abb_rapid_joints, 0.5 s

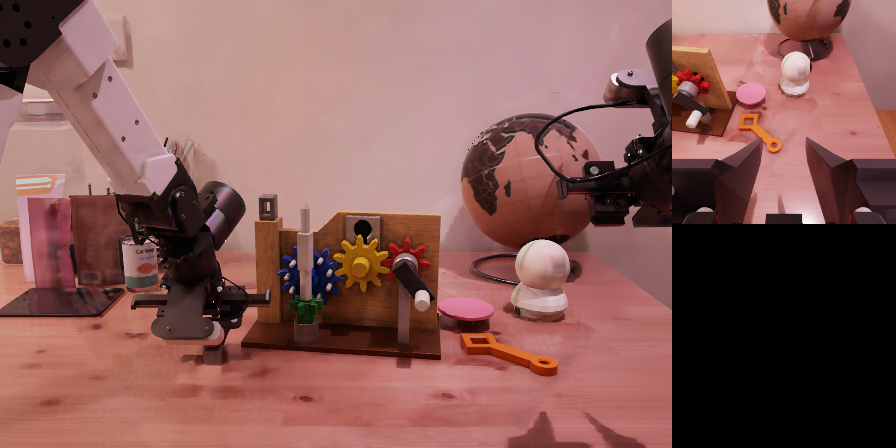R joints 10 33 35 -35 9 5, 245 -284 214, 82 1 -57, 1 -100 0, 37. L joints -24 113 61 -7 -12 159, 416 162 14, 51 -1 -86, 1 -100 1, 28. Camera -338 -16 350, 97 1 -23, 2 -100 0
T_ROB_R: MoveAbsJ [10.2,32.9,35.1,-35.0,8.7,5.0], vmax, fine, tool0;
T_ROB_R: g_MoveTo 37.3;
T_ROB_L: MoveAbsJ [-23.6,112.8,60.5,-7.3,-12.0,159.4], vmax, fine, tool0;
T_ROB_L: g_MoveTo 28.5;

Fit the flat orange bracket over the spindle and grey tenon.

T_ROB_R: MoveAbsJ [-0.4,42.6,31.2,-24.4,-9.2,-8.7], vmax, fine, tool0;
T_ROB_R: g_MoveTo 38.2;
T_ROB_L: MoveAbsJ [-23.4,105.7,60.7,-14.2,-10.8,155.1], vmax, fine, tool0;
T_ROB_L: g_MoveTo 29.5;
